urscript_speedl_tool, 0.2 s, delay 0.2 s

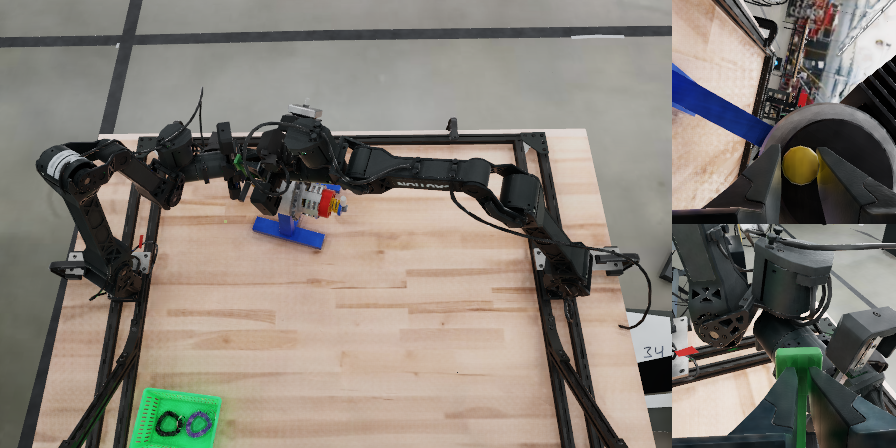R -191 807 458, -91 33 26, 28 0 96, 5. L -178 920 532, 97 12 22, 7 -97 25, 16. Camera 1053, -2 92 38, 100 3 0

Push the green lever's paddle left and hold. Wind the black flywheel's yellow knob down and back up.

speedl(in_tool([-0.018, 0.001, -0.035, 0.01, 0.03, 0.01]), a=5) # right
rq_move(241) # right
speedl(in_tool([0.001, 0.001, 0.001, 0.00, 0.00, 0.00]), a=5) # left
rq_move(240) # left
